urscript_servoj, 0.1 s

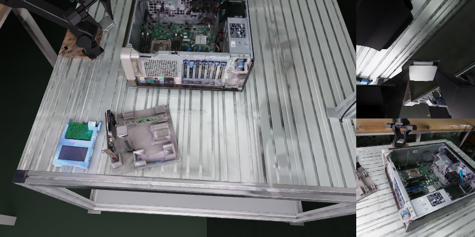R joints 35 33 53 -88 4 -136, 87 47 180, 34 16 -93, 13 97 22, 42. Camera 710 -277 749, -31 34 -89, 74 67 0
servoj([0.6165, 0.5718, 0.9181, -1.5351, 0.0666, -2.3722])
rq_move(129)

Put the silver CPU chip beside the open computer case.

servoj([0.9258, 0.5937, 0.8888, -1.5347, 0.0709, -2.4120])
rq_move(146)
